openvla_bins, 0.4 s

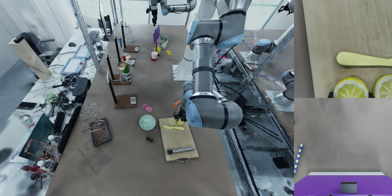R 105 -964 1651, 9 62 78, 32 -76 57, 55. L 282 189 1053, -3 67 74, -100 -6 1, 56. Camera 996, 2 -59 -80

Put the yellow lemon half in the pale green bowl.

128 128 128 128 128 128 158 125 107 100 128 128 128 48
